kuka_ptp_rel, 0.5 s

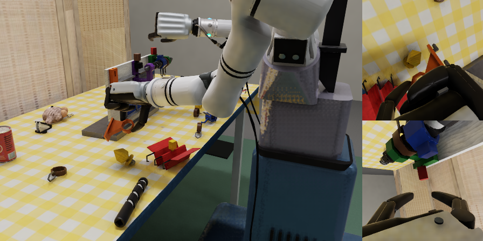R joints 85 -88 -16 -117 -31 110 -93, 462 -123 265, 74 -43 -51, 59 78 20, 29, tips -7 74 133, -6 126 140, -14 89 85, -32 88 81, -51 93 79. L joints -2 -81 -23 -105 88 48 57, 350 265 105, 25 -13 -96, 87 -40 28, 34, tips 13 68 134, 15 124 141, 20 86 84, 37 87 77, 55 94 72. Camera -49 878 391, 36 -86 -35, -92 -39 0

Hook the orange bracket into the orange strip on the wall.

R: GRIP(32.6)
R: SET_index({index_x 0.0, index_y 0.9, index_z 0.3})
L: PTP_REL {A1 -4.75, A2 0.32, A3 -0.01, A4 3.39, A5 8.29, A6 3.01, A7 -28.54}
L: GRIP(0.0)
